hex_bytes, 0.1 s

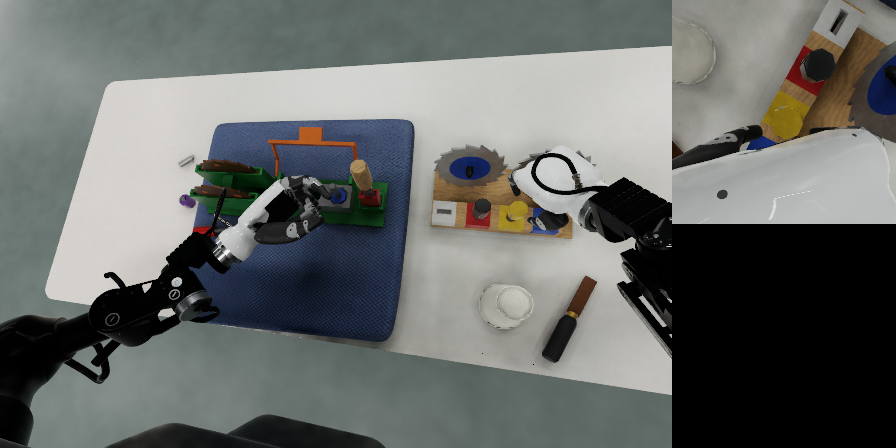R 171 641 184, -25 96 -9, -36 0 93, 39, tips -37 117 223, -30 171 204, -40 120 159, -60 125 150, -80 130 142. L -122 504 158, 89 -45 -9, 18 16 97, 29, tips 36 122 223, 32 168 208, 41 123 159, 61 128 151, 82 135 145. Camera 745, -20 95 25, 98 20 0

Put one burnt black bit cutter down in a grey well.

7AB7C87B0800800800877800800800800800800800800800800800800800800800800800800800800800A0E800800800800800800800800800800800800800800800
